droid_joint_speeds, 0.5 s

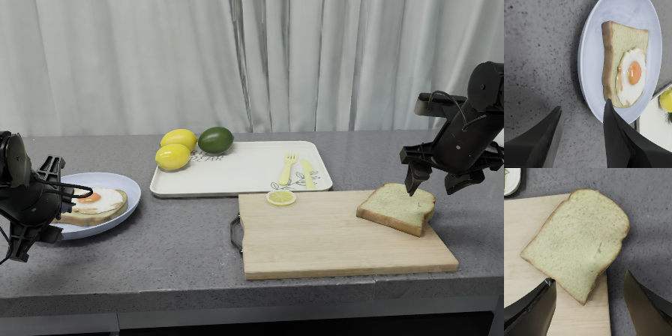R joints -2 74 -62 5 52 3, 318 -281 101, 47 4 -88, -8 -99 -9, 57. L joints 3 63 -43 0 33 -77, 300 296 76, 64 1 -77, 75 -24 62, 36. Camera -273 59 426, 90 -8 -43, -9 -100 0

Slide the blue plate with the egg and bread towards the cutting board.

[-0.05, 0.21, -0.18, -0.03, 0.09, 0.03, 0.46, 0.00, 0.12, -0.08, 0.04, 0.03, -0.28, 0.71]
